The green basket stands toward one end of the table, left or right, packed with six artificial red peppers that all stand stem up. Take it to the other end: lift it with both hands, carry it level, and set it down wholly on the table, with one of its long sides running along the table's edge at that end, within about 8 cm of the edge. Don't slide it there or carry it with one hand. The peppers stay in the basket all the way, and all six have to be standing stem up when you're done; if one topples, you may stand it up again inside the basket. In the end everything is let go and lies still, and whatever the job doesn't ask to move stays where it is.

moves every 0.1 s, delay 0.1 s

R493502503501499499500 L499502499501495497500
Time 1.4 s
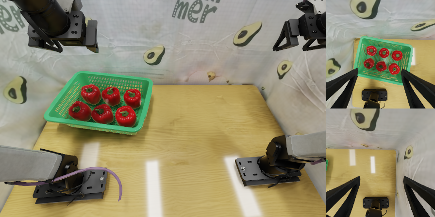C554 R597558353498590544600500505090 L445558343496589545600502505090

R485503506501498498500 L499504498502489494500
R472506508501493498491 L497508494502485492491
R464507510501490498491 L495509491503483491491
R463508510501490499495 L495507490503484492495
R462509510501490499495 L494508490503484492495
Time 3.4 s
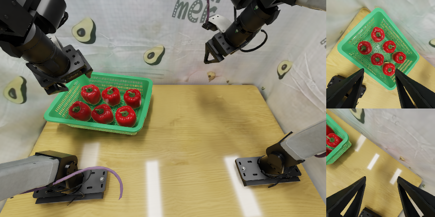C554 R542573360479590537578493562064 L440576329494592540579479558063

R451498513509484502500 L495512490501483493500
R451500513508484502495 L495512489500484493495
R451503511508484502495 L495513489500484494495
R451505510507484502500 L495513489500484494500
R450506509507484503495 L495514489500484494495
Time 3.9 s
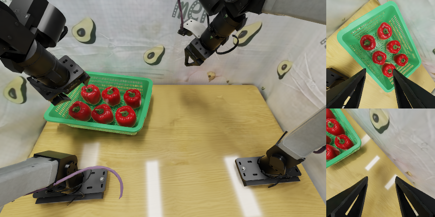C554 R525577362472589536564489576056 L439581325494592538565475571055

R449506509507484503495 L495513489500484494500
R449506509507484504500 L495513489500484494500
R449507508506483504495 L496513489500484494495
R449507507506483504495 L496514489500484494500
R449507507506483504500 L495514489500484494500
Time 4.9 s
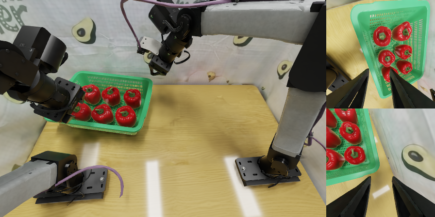C554 R492591366460586532532481593044 L437592317494593535534469589042

R456509505506485503500 L495513490499486496500
R465506503505488503500 L496509492499488496500
R471505503504491503500 L497508492499490498500
R475504503503493503500 L496507492499492499500
R475503504503494503500 L496508492498494499500
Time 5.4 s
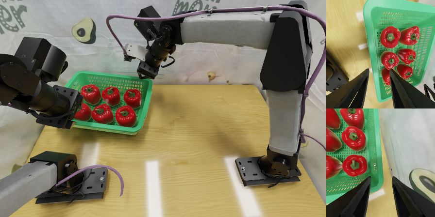C554 R481597368456585530520477595044 L436596315493594534520468593042

R478504503502494503500 L496507492498495500500
R480503501502495502500 L496506493498496500500
R482502501502495502500 L496506493498496500500
R482502501502496502500 L496506493498496501500
R483503501502496502500 L496505493498496501500
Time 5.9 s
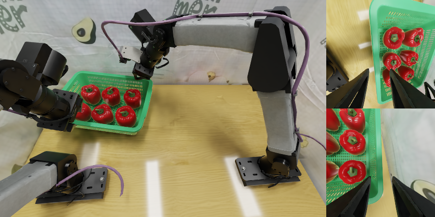C554 R476599369455584530517475595044 L435598313493594533516469594042

R484503501501496502500 L496505493498496501500
R487502500501496502500 L496504494499497501500
R489500500501497502500 L497504494
R490498499501497502500 L497503495
R490498499501497502500 L497502496
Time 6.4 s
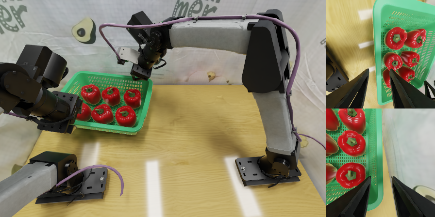C554 R474601369455584529515475596044 L435599312493594533514468594042

R490498499501497502500 L496502496
R491499499501498502500 L496502496
R492500499 L497502496
R495500499 L497501496
R497499500 L497501497
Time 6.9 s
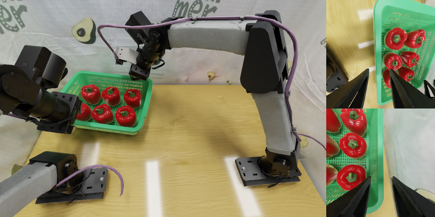C554 R472601369453583529514474596044 L435599312492594533514468594042

R499498501 L498501497
L499501497
L499501498
hold
hold
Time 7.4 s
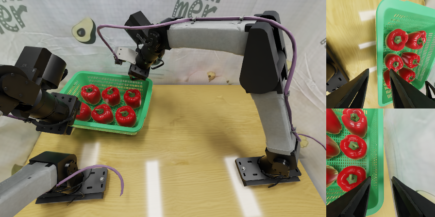C554 R472600369453583529513474596044 L434599311491594533513469594042

hold
R495506503500500501500 L501506509503502500500
R489513505501501502500 L502513517505503500500
R486521507500501501500 L500523516503503500500
R486528506 L499528514500503500500
R488524505 L499524511
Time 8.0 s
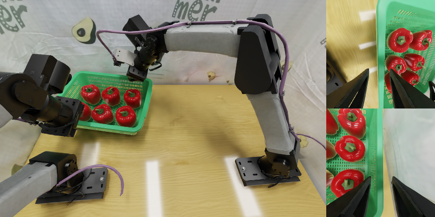C554 R469604371452582530513474595044 L434605312490594531514470594042

R491518504 L500518509500502499500
R493508503 L502508509502502499500
R495503502 L503504508502502498500
R497500501500501500500 L503500508503501498500
L503497507504500498500
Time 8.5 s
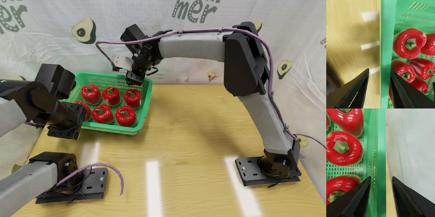C554 R466610372452583529513474596044 L433611313489595529513473595042

R500502499499500499495 L504497506504501498495
R502505497498500498495 L504497506503501498495
R503506497498500498490 L503498505502501498490
R503505498499501498490 L503499505502501498490
R503504499499501499490 L504499505502501498490
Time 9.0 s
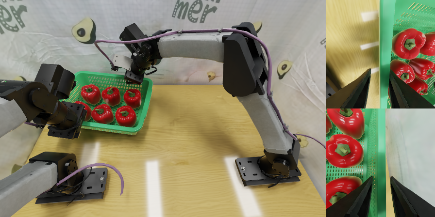C554 R465610372451582529513474596036 L433611313489595529513472595035

R503503502500501499490 L503499503501501498490
R503502502500501499490 L503500501500501498490
R502502501500501499490 L503500500500501499490
R502502501500500499495 L502500499499501499490
R502502501500500499495 L502500498499500499492
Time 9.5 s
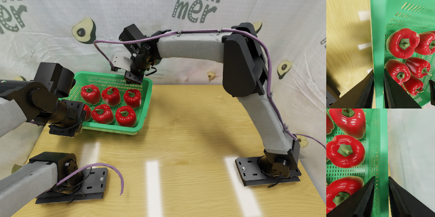C554 R465610371451583528513475596027 L433611315490594533513469594016

R502502501500500499495 L501500498499500499495
R501502501500500499505 L501500498500500500495
R507502497498500496500 L500497492495501500505
R512501493496501494500 L500495486491502501500
R512491493497501494500 L500484487492502501500
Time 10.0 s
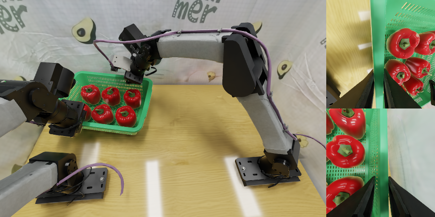C554 R465610371452583527513476596027 L433610315491594532513469594016

R510480496499501495500 L500475491494502501500
R506470501502500497500 L498469498498501501500
R501463507505500500500 L496466504502501502500
R498468509506499501500 L496473506504500503500
R496475510507499502500 L496481507505500503500
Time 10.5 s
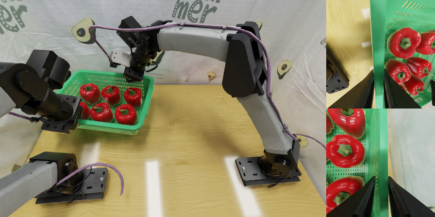C554 R467604368455586524514481597026 L434603313493596527513475596016

R495480510507498503500 L496487508506499502500
R494483510507498504500 L496489507506499502500
R494483510506498504500 L496489507506499502500
R495483510506498504500 L496489508506499502500
R495484510506499503500 L496489508506499503500
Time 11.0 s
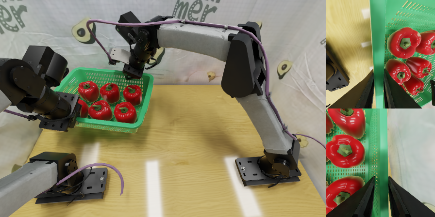C554 R466602369455586524513480597026 L434601313493596527513474596016

R495485510506499503500 L496489508505500503500
R496484510506499503500 L496489508505500503500
R497486509506499503500 L496490507505499502500
R498489508505499503500 L498493506504500502500
R499491506504500502500 L499495504
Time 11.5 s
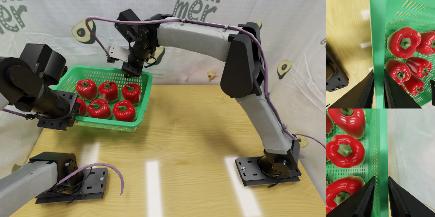C554 R465600369453584525513478597026 L434599313492595529513472595016

R501493506504500501500 L500496504
R503494505 L501497503
R504495504 L501498503
R505496503 L502499502
R505497503 L502499502
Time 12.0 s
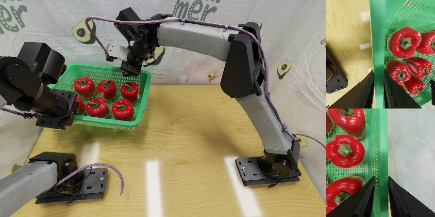C554 R464599370450583526512477596026 L433599314490595530513471595016

R505498502 L502500501
R504499502
R503501501
R503502500
R503502500
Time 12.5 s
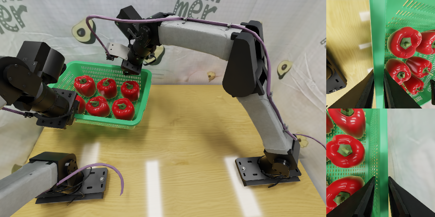C554 R464598371450582528513475596026 L433598315490594532513470594016

R502502500
R502503500
R502502500
R502503500
R501502500
R501502500
R501502500
R504495504502505502500 L503501498499503500500
R506488507504510505500 L507501497499506500500
R517490501503513504500 L510501497500509500500
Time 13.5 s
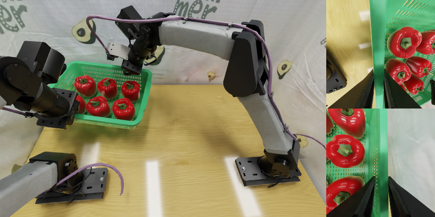C554 R465598371451582528513475596026 L433598315491594532513470594016

R523491498503514504500 L512500496500511500500
R529494493502517504500 L514501496501513500500
R533497491502518504500 L514502496501514500500
R528499492501517503500 L512503496500512500500
R529501491500517503500 L513505497501512500500
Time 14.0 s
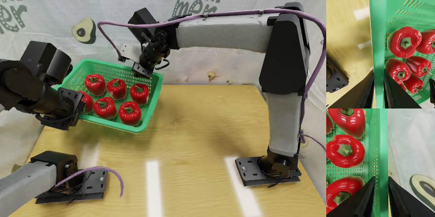C554 R478596365455582536526473593026 L439597314497594535526467591016

R531503489500517502500 L514506499501513500500
R533504489499518502500 L514506499501513500500
R535502487499519502500 L516504502502514500500
R537503486499519502500 L517503503503514500500
R536505486498519501500 L517503502503514500500
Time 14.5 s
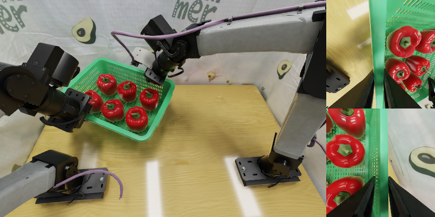C554 R490596359460581544539472588026 L445597314504593537539464585016

R537505484498520501500 L518503503503514499500
R538507483497520501500 L519504504503515499500
R538509482497520501500 L519504504503515499500
R540510481496520500500 L520505505503515499500
R542511480496521499500 L521506506502515500500
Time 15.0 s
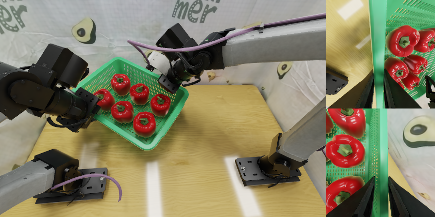C554 R504595352467580550553472580026 L452597315512591540552460576016

R544512478495521498500 L522506506502516500500
R547512476495522498500 L525505508503517499500
R549511475495523498500 L526504509504518498500
R546512477495522498500 L525503509504517497500
R548512476494523497500 L528501511505518496500
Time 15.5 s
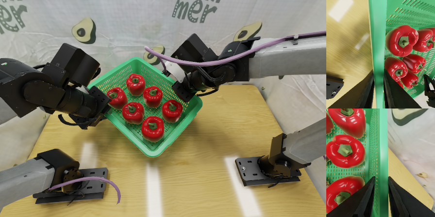C554 R518595345476580556566472569026 L460597318521590539563457564016

R550513475494523497500 L531499513505518496500
R548514475494522497500 L531498513505518496500
R551513475495523497500 L535496516506519495500
R553512475495523497500 L538492519507520495500
R549512477495522496500 L536490518507518495500
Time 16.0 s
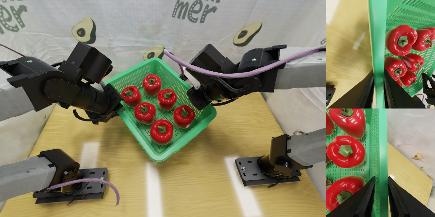C554 R531596338485580558578473556025 L470598322531588537572453551016

R551511477495522496500 L540490521507519494500
R553512476495522496505 L543491523506520493500
R547513478495519496500 L539492520505518494500
R550512481495520496500 L542492522505518493500
R551512484495520495500 L543492523505517493500
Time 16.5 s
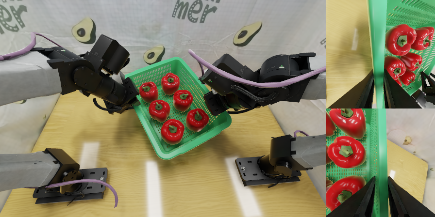C554 R544595333494579561587475542025 L481598328539586532579451536016

R546512485494518495500 L539493520504515494500
R547512486494517495500 L542493521503515494500
R546511486494516495500 L542493522503515495500
R541512487494514495500 L538494519503513495500
R541512487493512494500 L540495520502513495500
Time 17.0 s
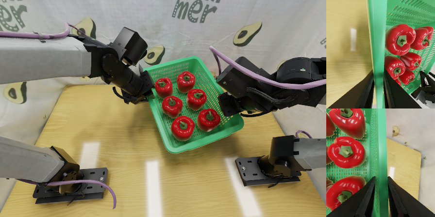C554 R557595332504579561593475527024 L495598336545586526583450523016

R540513488492510494500 L541496520501513495500
R537513488492508494500 L538496518501512496500
R537514488491506495500 L540498515499511496500
R535515488489504496500 L541500513497510498500
R528516488489502497500 L534500510497509498500
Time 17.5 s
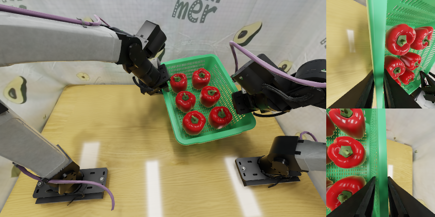C554 R570595333511578561595474516024 L508598344548585522585449513016

R526515490490500498500 L535501509497508498500
R523514493491497499500 L534502508496507498500
R520513494491496499500 L533501508496506498500
R523513495492495499500 L537502509496505498500
R524512497492493500500 L538502508496503499500
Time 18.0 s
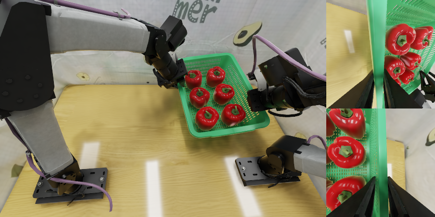C554 R583595335515578561596474509024 L522598350549585518586449506016

R519512497493493500500 L534503507496502499500
R521510499494492499500 L533503507497500500500
R522508502496492500500 L533502507497499500500
R522506504497492500500 L533501509
R525509505497492499500 L535502510499498499500
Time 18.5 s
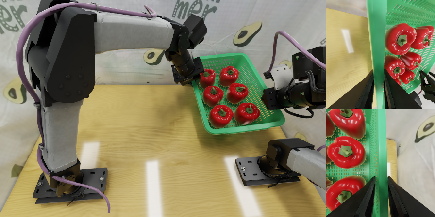C554 R595595336518578560596474506024 L535598353550585515586449504016

R525512507497492500500 L535503510500497498500
R525513509498492500500 L535502511501497498500
R523520503497494500500 L535504510502497496500
R522525497496497502500 L537502510504497494500
R515522496497497502500 L530498510505497493500
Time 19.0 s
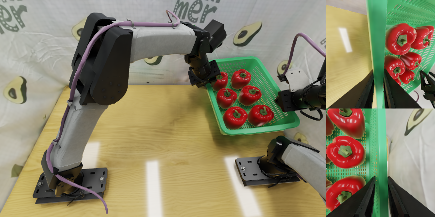C554 R611599336520580557596473505025 L551603354550586512586449504016

R512517493499499500500 L522497505506498493500
R509512493502501499500 L515495502506498493500
R506507495503501499500 L513491505507498493500
R505507497503502499500 L510489505507498493500
R503509500503501500500 L504491503506498494500
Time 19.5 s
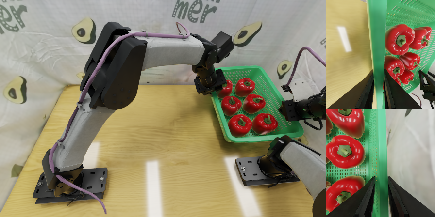C554 R616605330521581554596472503025 L557608350550586511586449503016

R502512503 L502496504505497495500
R501514504 L500500505503497497500
R500510505 L500499505503498498500
R499509505501500501500 L498501504502498499500
R499509504 L498504504
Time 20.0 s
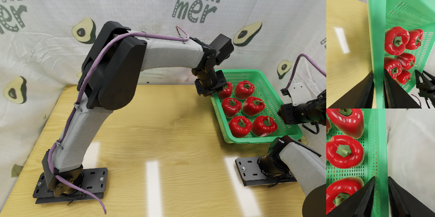C554 R617608329522581555596472503026 L558609350553584513584446503016

R499510503500501502500 L497506503
R498510503 L496506502
R497508503499501503500 L494506504500500501500
R496507503498501504500 L491507506
R496507503498501504500 L492506504
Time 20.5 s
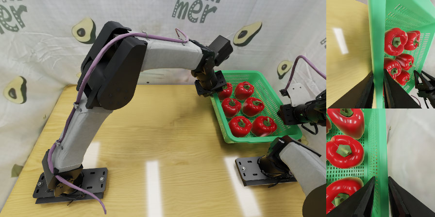C554 R617609330522580555596471503026 L558610351554583515583445503016

R497507502498501504514 L492506505500501502514
R497507502499502504500 L492506505500501502510
R495506503500501505500 L493505506500501502506
R490502507504500507491 L495505505
R490499508505499507495 L496505504
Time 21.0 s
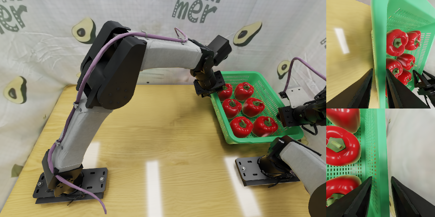C554 R619611328526583550595469503038 L557610351553584514584446502027

R490498508505499506494 L496505504
R493497507504500505500 L497505503
R493498506503499504500 L497505502
R495498504503499504500 L498505501
R496498502502499502515 L500505499500500501520
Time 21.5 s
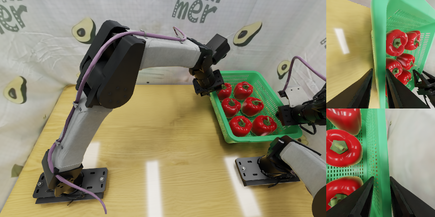C554 R617611329523582552596472502032 L556610352553583514584446502027

R497499501501499502516 L500505498500500501520
R498499500500499500510 L501505498500500501511
L501505498
L501504498
R502500498 L500504498
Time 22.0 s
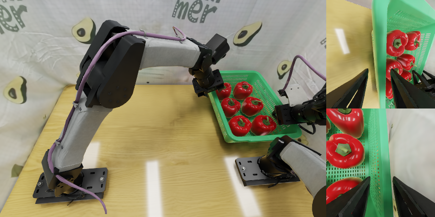C554 R616611330521582554597474502046 L556610352553584514584446502046

R501500498 L500504499
L500504499
L500504499
L500504499
L500504499
L500503499
L500502499
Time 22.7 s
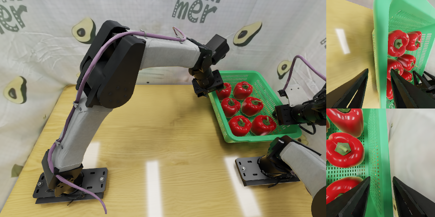C554 R616611330521582553597474502046 L555610352552584514585447503046

hold
hold
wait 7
R491498489496498504510 L492495497498500501510
R481496477492496507510 L484490493497501503510
R475495472490495509506 L479487491496501504506
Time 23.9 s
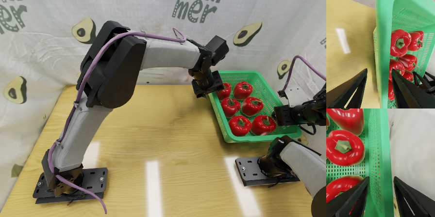C554 R615611328520584551597475503053 L555612352551585514585448503052

R481476474496497505500 L473466492498501502500
R488461477501500502500 L468444494501502499500
R494460484504502499500 L473438496503501496500
R496469490505501498500 L483440499504500494500
R494489494 L491459498503500495500
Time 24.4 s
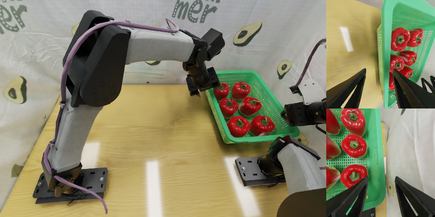C554 R613597321523582553596472502056 L548603350550586513586449504055

R494499496499500503500 L495478496
R495500498 L495488496
R497498500 L495488497
R498498500 L495487497
R499498501 L495487497
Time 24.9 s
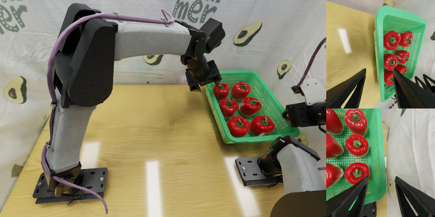C554 R612596320522582552596473502056 L547599350552584515585448503055

R499498501 L496487497
L497487498
L499489499
L499494501
hold
